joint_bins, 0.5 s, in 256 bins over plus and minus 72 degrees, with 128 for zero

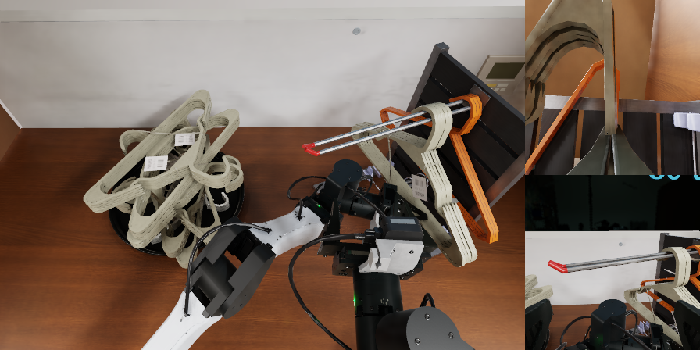R joints 55 37 30 22 58 -12, 244 -152 364, 99 -6 14, -6 -100 0, 95. L joints -46 153 118 32 58 88, 348 -323 161, -24 -97 -1, -7 3 -100, 4. Camera -7 -7 779, 60 2 -80, 1 -100 -1

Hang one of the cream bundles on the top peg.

128 128 128 128 128 128 255 128 128 127 128 128 128 0
